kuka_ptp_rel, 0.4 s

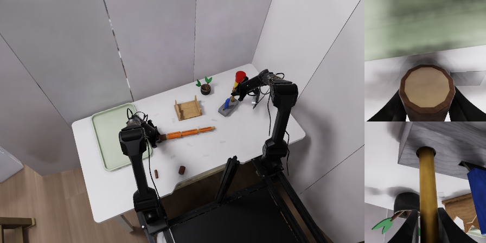R joints -22 113 -69 50 48 75, 417 -340 105, 39 45 -81, -76 65 0, 15. L joints -11 126 -73 -37 48 -64, 355 141 18, -8 -45 -89, 99 -17 -1, 34. Camera -333 279 1292, 49 -20 -85, -38 -92 -1

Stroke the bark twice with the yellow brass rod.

R: PTP_REL {A1 -0.11, A2 0.18, A3 0.20, A4 -0.05, A5 0.14, A6 0.18}
R: GRIP(2.6)
L: GRIP(22.6)
